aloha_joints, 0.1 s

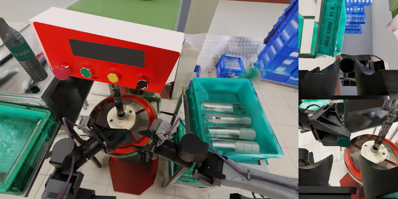R joints 67 76 57 17 1 0, 181 104 303, 41 91 -3, 91 -41 0, 55. L joints -7 28 31 -3 36 -90, 204 155 307, 73 -68 -1, 0 -1 100, 29. Camera -48 70 805, 64 -1 -77, 2 -100 3
[-0.116, 0.495, 0.536, -0.049, 0.628, -1.566, 0.33, 1.168, 1.335, 0.997, 0.301, 0.021, 0.003, 0.64]

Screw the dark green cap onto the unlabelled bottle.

[-0.128, 0.506, 0.540, -0.046, 0.619, -1.566, 0.00, 1.165, 1.384, 1.047, 0.323, 0.018, 0.002, 0.65]
